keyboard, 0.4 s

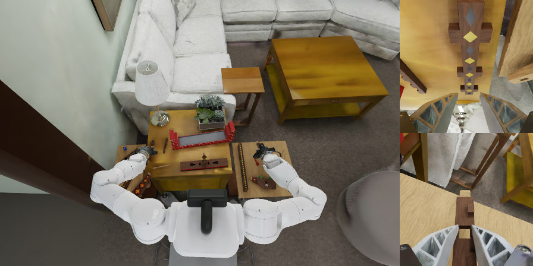R 409 1320 617, 4 73 68, 92 -29 27, 24. L -367 1336 649, 5 70 71, -100 0 6, 27. Camera 1389, -1 87 50, 100 1 0

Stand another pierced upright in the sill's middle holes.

R> a25 r23 s6 k8 e10 j8 x24 L> x1
